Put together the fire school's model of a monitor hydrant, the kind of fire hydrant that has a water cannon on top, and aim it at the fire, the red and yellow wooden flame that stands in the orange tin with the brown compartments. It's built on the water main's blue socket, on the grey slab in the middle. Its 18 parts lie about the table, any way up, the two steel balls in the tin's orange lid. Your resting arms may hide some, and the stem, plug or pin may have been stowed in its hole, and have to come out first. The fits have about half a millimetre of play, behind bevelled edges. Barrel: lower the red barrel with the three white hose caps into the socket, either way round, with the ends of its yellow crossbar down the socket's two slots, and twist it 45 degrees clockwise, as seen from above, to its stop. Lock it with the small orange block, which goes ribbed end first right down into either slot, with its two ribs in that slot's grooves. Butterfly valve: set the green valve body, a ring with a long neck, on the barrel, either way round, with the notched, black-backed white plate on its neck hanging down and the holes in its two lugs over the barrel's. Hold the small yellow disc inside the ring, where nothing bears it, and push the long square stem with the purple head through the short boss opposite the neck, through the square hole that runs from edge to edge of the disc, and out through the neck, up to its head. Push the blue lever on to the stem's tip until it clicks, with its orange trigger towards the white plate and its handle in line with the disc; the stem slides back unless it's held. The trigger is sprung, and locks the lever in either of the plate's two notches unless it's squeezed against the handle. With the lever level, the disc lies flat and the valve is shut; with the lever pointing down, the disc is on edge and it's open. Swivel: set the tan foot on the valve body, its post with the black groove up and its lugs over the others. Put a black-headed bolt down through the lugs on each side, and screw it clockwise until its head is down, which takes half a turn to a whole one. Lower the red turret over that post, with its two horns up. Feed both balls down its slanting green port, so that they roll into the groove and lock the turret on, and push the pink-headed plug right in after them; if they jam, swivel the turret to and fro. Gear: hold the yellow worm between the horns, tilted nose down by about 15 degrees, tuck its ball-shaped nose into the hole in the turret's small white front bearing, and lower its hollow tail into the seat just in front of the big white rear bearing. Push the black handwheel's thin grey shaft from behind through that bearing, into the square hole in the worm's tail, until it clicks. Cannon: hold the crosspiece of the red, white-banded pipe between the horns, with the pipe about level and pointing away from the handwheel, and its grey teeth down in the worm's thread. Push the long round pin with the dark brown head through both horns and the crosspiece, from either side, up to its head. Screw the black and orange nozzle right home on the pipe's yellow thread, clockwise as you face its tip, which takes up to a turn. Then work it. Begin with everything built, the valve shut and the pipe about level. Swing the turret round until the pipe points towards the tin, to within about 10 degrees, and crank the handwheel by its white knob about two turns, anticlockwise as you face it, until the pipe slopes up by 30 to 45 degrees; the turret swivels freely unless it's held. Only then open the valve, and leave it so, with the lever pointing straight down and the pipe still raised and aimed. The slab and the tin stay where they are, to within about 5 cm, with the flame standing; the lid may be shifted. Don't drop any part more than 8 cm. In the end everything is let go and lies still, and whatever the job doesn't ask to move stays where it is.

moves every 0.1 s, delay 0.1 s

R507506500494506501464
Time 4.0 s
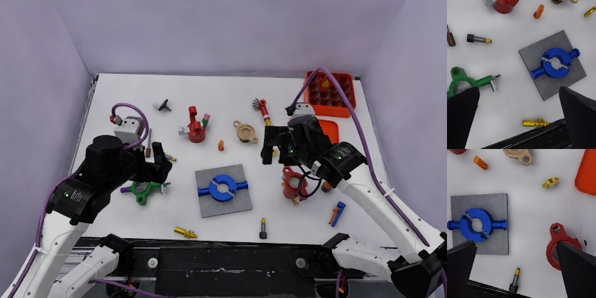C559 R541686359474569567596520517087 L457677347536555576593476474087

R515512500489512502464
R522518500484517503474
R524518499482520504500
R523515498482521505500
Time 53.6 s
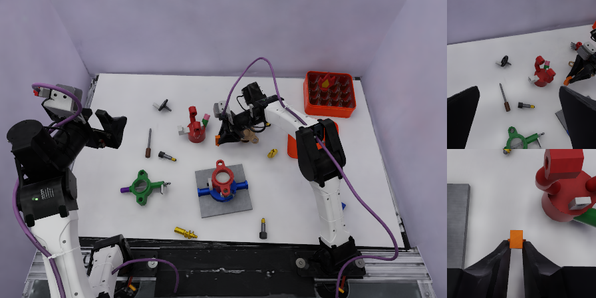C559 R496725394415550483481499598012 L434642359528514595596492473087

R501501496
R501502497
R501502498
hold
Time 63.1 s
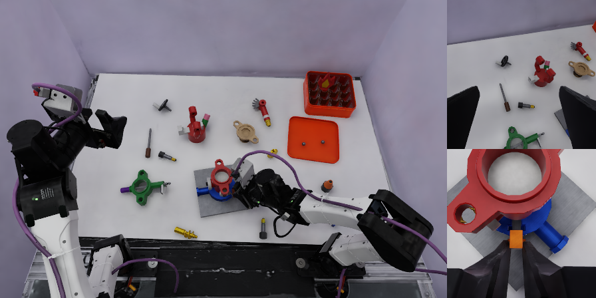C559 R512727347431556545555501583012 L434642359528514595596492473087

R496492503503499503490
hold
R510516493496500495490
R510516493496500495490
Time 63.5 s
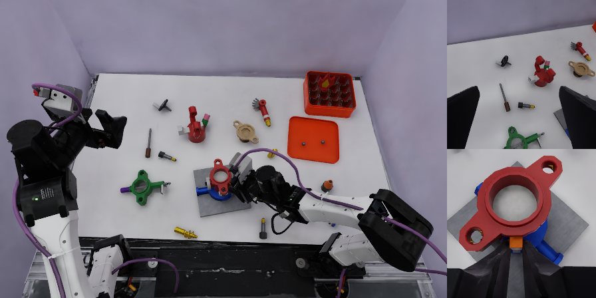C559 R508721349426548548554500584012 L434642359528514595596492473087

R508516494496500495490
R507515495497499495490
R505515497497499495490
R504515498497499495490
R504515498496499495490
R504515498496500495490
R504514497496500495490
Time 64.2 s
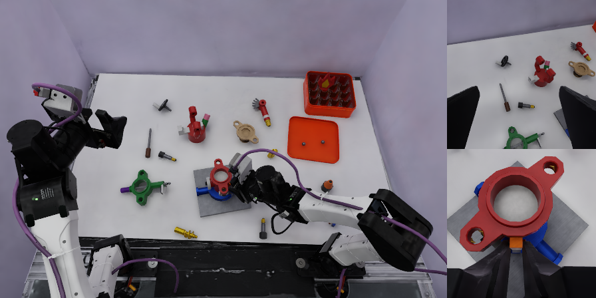C559 R508721349426548548554499584012 L434642359528514595596492473087

R503514497496499495490
R504514498496500495490
R504514498496500496490
R504512498496500496490
R504509498497500496490
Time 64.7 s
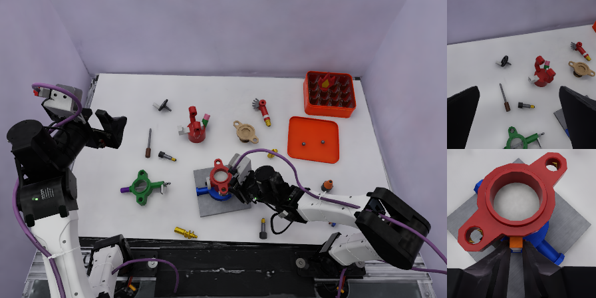C559 R508723349426549547553500585012 L434642359528514595596492473087

R504508497497500497490
R504508497498500497490
R504507497498500497490
R503506498498500498490
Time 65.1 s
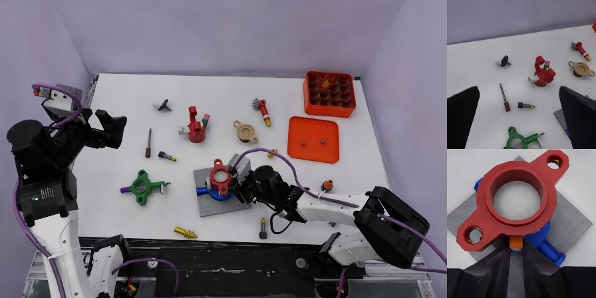C559 R508723349427550546553500585012 L434642359528514595596492473087

R503505498
R503504498
R503504498
R503503498
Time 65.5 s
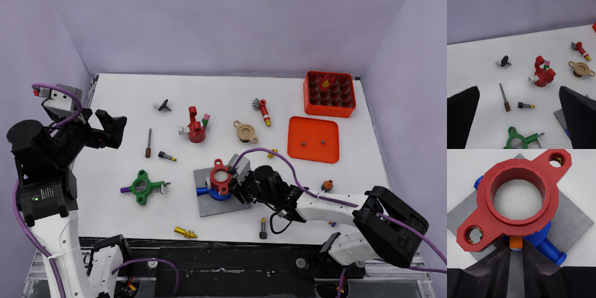C559 R508724349427551545553500585012 L434642359528514595596492473087

R503503499
R503502499
R503502499
R502502499
R502501499
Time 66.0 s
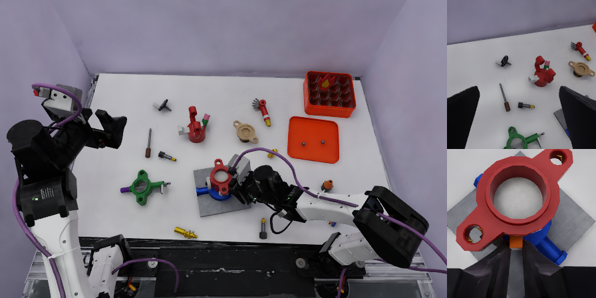C559 R508724349427552545553500585012 L434642359528514595596492473087

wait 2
R501501500
R501502501
R502504501
R502506500
R501508499
R501509499
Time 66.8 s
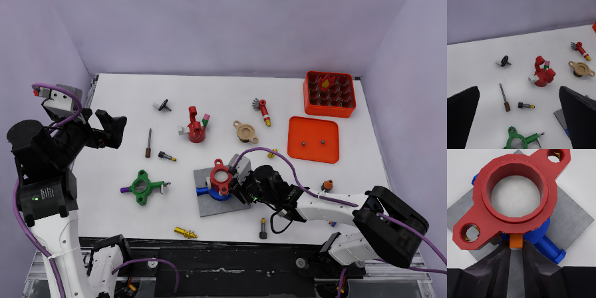C559 R509725349428552545553501585012 L434642359528514595596492473087

R500510499
R500511499500500499490
R499509500
R500508499
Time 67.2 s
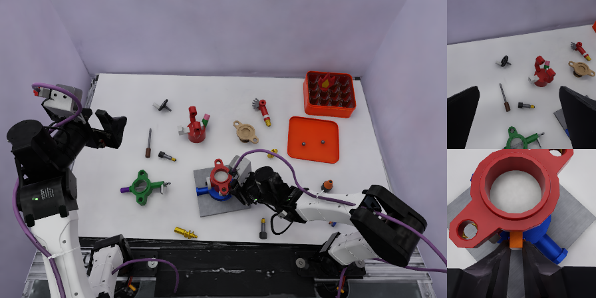C559 R509726349428552545553501585012 L434642359528514595596492473087

R501508499
R502508499
R502508499
R502508499
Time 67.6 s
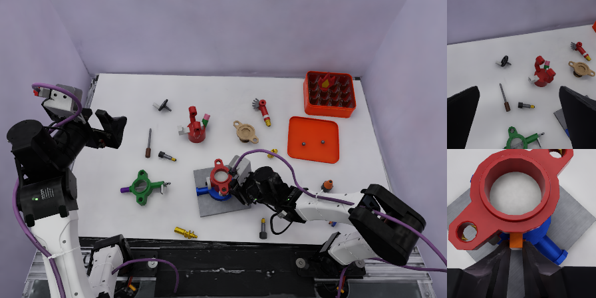C559 R509726349427552545553500585012 L434642359528514595596492473087

R502508498
R503507498
R503506498
R503505498
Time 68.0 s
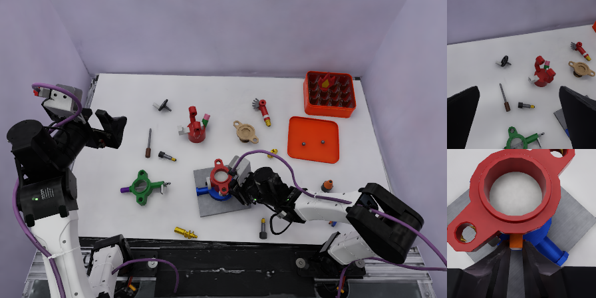C559 R508727349427551546553501585012 L434642359528514595596492473087

R503505498
R503505498
R503505498
R503505498
R503505498
R503505499
R502505499
R502504499
R503504499
R503504499
R503504499
R503502498
R503500498
R503497498
R502494498
R503492498
R505491497
R504492497
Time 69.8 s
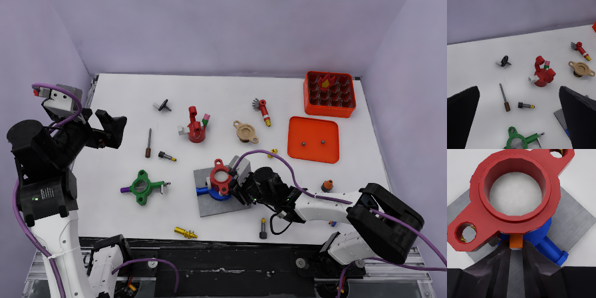C559 R508727349427551546553500585012 L434642359528514595596492473087

R503494497
R500496498
R499495499
R499495500
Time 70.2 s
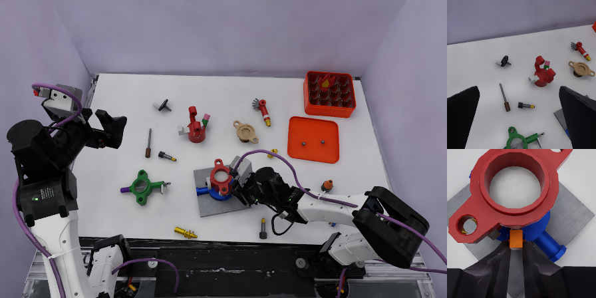C559 R510726348428553546553500585012 L434642359528514595596492473087

R499495499
R498495500
R498496500
R497496501
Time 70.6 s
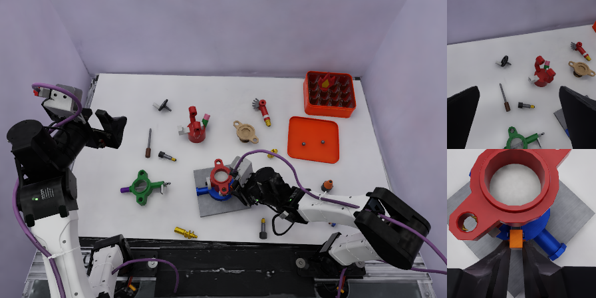C559 R510726348429554545553500585012 L434642359528514595596492473087

R496494502
R492487506504500505490
R489483508505500507490
R489483509506500507490
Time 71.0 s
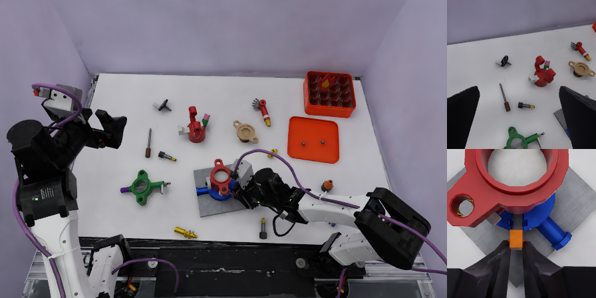C559 R513730346432559542553501585012 L434642359528514595596492473087

R489483508505500507490
R490485507505500506490
R492488506504500505490
R495491504502500504490
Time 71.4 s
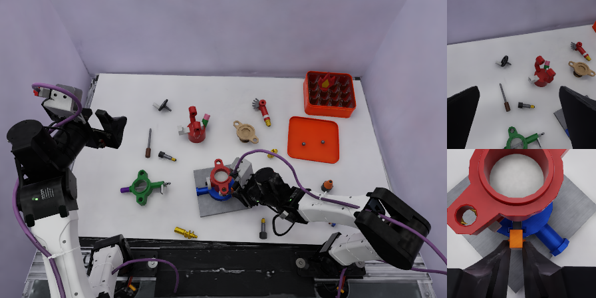C559 R511727347429556544553500585012 L434642359528514595596492473087

R496494503
R498497501
hold
hold
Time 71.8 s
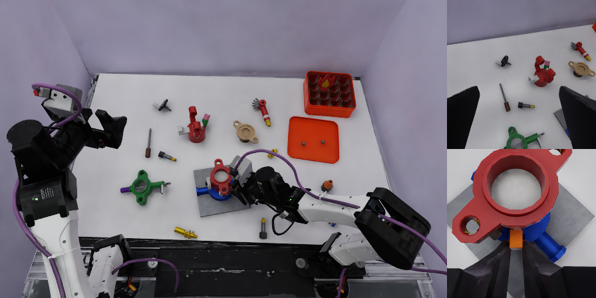C559 R510725348428552545553500585012 L434642359528514595596492473087

R501502499
R501502499
R501502500
R502502500
R501502500
R501502499
R501501499
R501502499
R500500499501501502490
R500499499503501505490
R500499499503501505490
R502501499502501504490
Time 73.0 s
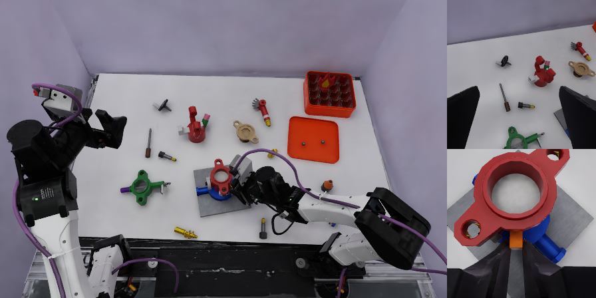C559 R509724349427550546554501584012 L434642359528514595596492473087

R503503498
R503504498
R504506497
R505506497
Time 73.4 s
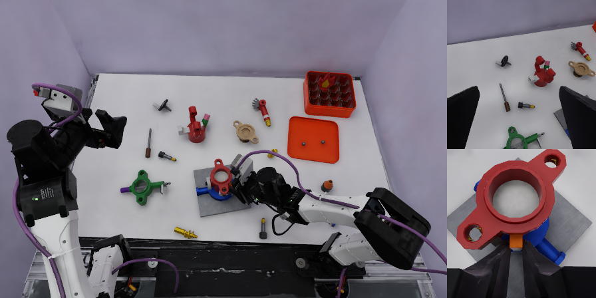C559 R508723349426547547554501584012 L434642359528514595596492473087

R504506497
R502503499
hold
hold
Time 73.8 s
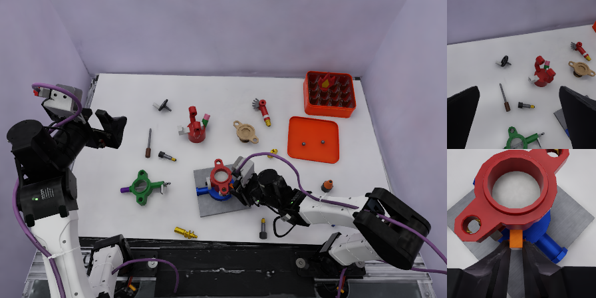C559 R509725348426548547554501584012 L434642359528514595596492473087

hold
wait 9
R500502501501501500490
R500504501
R500506501
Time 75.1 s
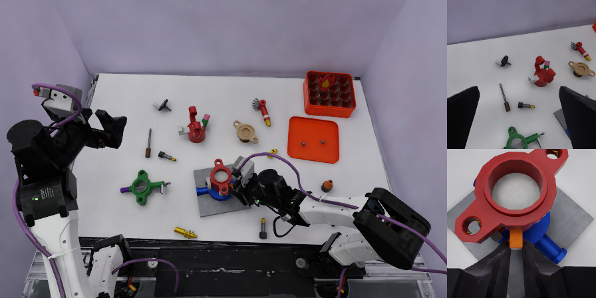C559 R509725348426547547554501584012 L434642359528514595596492473087

R499505500500500500490
R499503500
R499505500
R499508499499500499490
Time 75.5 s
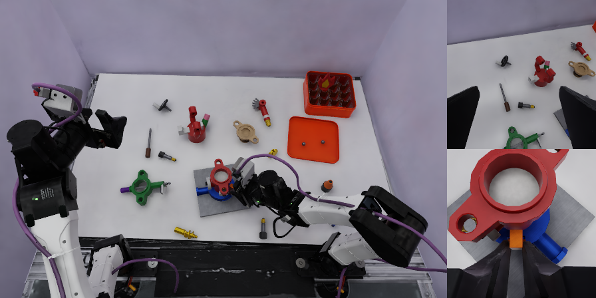C559 R510726348426547548555501584012 L434642359528514595596492473087

R500507499
R501507498
R502507498
R502507498
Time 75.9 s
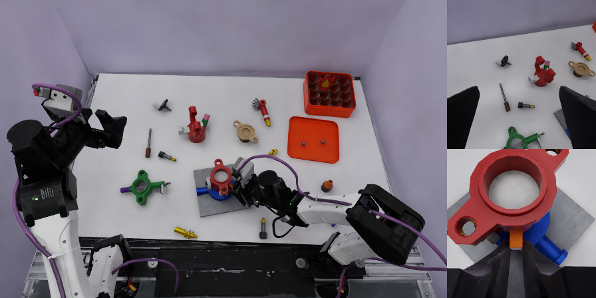C559 R509727349426546548555501584012 L434642359528514595596492473087

R502506498
R502506498
R502506498
R502506498
R502506498
R502506498
R502506498
R502505498
R503504498
R503504498
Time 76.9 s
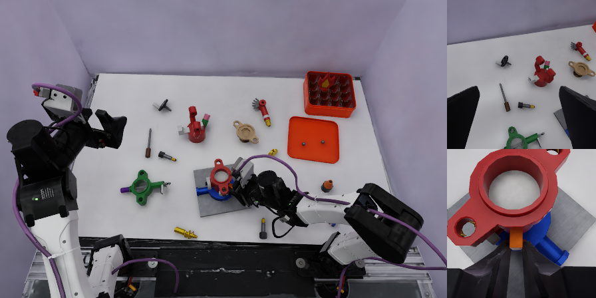C559 R509727349425546548555501584012 L434642359528514595596492473087

R503504498
R503504498
R503504498
R502503498
R502503498
R502503499
R502502499
R502503499
R502503498
R502502498
R502502499
R502502499
R502503498
R502501499
R503499498
R503496498
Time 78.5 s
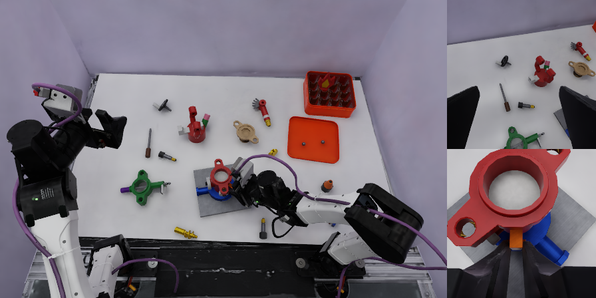C559 R509727349426547548555501584012 L434642359528514595596492473087

R503494498
R503493498
R503493498
R501494499
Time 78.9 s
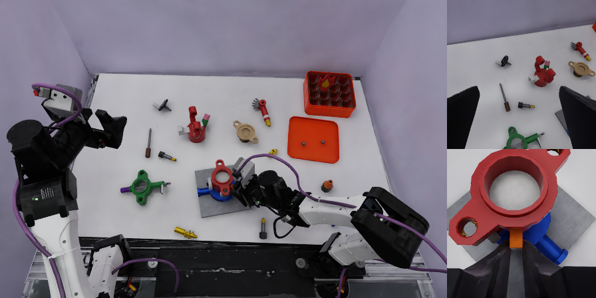C559 R510726348426548548555501584012 L434642359528514595596492473087

R499496501
R497495502
R496495503
R496494503502499502490
